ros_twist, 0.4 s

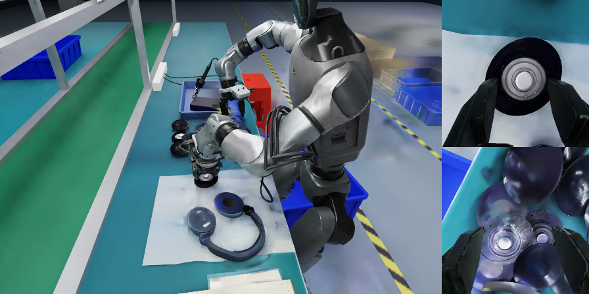R 163 -274 78, -22 29 -93, 85 53 -3, 60. L 258 -14 28, 5 -33 -94, -97 -24 3, 44. Camera 227 576 555, -2 -81 -58, -100 1 1

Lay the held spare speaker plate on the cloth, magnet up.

right_twist: {linear: {x: -0.002, y: -0.021, z: -0.007}, angular: {x: -0.12, y: -0.05, z: 0.05}}
right_gripper: {position: 0.059}
left_twist: {linear: {x: -0.001, y: 0.003, z: -0.010}, angular: {x: 0.00, y: 0.00, z: 0.00}}
left_gripper: {position: 0.000}
